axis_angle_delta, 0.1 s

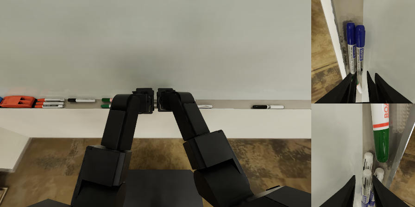R 571 -5 40, 52 14 -85, -85 0 -52, 28. L 543 56 84, 55 -16 -82, 83 1 56, 39. Base. Camera 218 26 622, 50 0 -87, 0 -100 0

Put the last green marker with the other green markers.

right position: -0.7 0.1 1.3; rotation: 0.33 0.13 0.94 0.9; gripper: 2.9
left position: 0.0 -0.1 -0.8; rotation: 0.25 0.96 -0.16 1.0; gripper: 3.8
base: 0.0 0.0 0.0
